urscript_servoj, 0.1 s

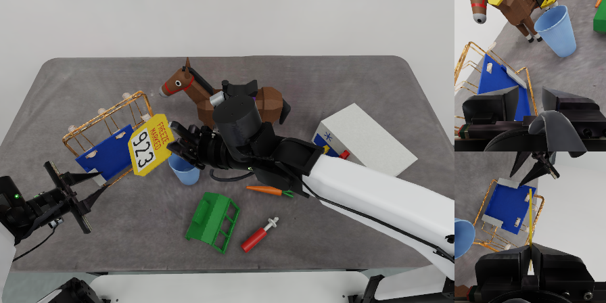R joints 53 91 74 -10 -11 71, 269 109 268, 37 82 -43, -3 48 88, 3. L joints 36 65 28 -24 63 -84, 264 300 129, 69 -59 -42, -71 -44 -55, 30. Camera -5 8 695, 52 -1 -85, -1 -100 0
servoj([0.9203, 1.5903, 1.2999, -0.1730, -0.1930, 1.2389]) # right
rq_move(247) # right
servoj([0.6337, 1.1341, 0.4929, -0.4109, 1.1049, -1.4605]) # left
rq_move(170) # left

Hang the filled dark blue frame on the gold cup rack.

servoj([0.8910, 1.5976, 1.4088, -0.3618, -0.3647, 0.8573]) # right
rq_move(255) # right
servoj([0.8116, 1.3831, 0.5677, -0.6298, 1.0964, -1.3468]) # left
rq_move(169) # left
